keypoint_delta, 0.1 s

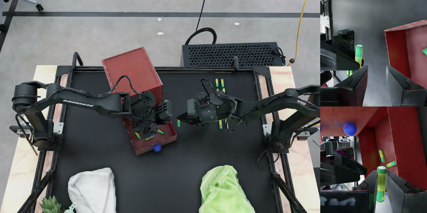R 73 924 376, -91 41 2, 41 91 -1, 9. L 14 914 361, 71 70 4, -70 71 -9, 21. Camera 1037, -1 91 42, 100 1 0

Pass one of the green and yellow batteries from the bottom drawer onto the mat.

R508497498512526500507508500 L501502497493504504488514508
